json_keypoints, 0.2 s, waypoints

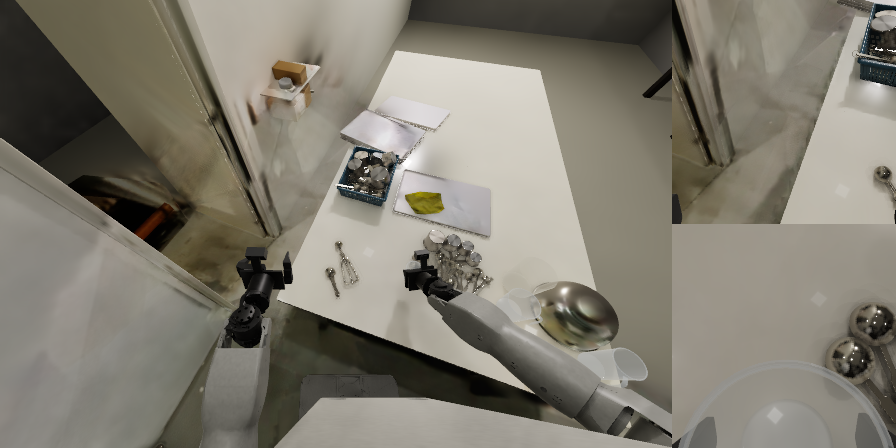R 506 -225 122, 67 9 -74, 14 -99 1, 60. L 452 244 364, 93 -1 -36, -1 -100 -1, 89. Base. Camera 162 59 967, 55 1 -84, 0 -100 -1
{"right": {"points": [425.2, -235.4, 210.2, 500.2, -185.1, 121.7, 511.4, -264.5, 122.4]}, "left": {"points": [340.0, 245.4, 407.0, 451.1, 189.4, 363.4, 452.7, 298.8, 364.1]}, "base": [0.0, 0.0, 0.000]}

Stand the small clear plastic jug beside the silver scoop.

{"right": {"points": [462.3, -199.0, 210.0, 537.0, -151.3, 121.9, 549.0, -220.4, 122.5]}, "left": {"points": [340.0, 245.4, 406.9, 451.2, 189.4, 363.5, 452.7, 298.8, 364.1]}, "base": [-0.1, -0.3, 0.000]}
